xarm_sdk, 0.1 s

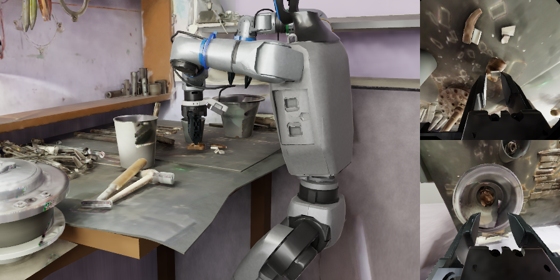R 293 -229 164, 13 9 -99, 99 -3 13, 50. L 282 22 35, -2 -1 -100, -70 72 1, 24. Camera -367 951 272, 53 -82 -21, -84 -54 -1
right.set_servo_cartesian([292.9, -229.2, 163.7, 172.4, -5.1, 88.7])
right.set_gripper_position(516)
left.set_servo_cartesian([282.1, 22.2, 34.8, 179.5, -0.9, -135.6])
left.set_gripper_position(252)

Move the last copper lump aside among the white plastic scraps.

right.set_servo_cartesian([292.7, -229.2, 163.4, 172.4, -5.1, 88.7])
right.set_gripper_position(518)
left.set_servo_cartesian([283.1, 23.2, 24.0, 179.3, -0.4, -135.7])
left.set_gripper_position(186)
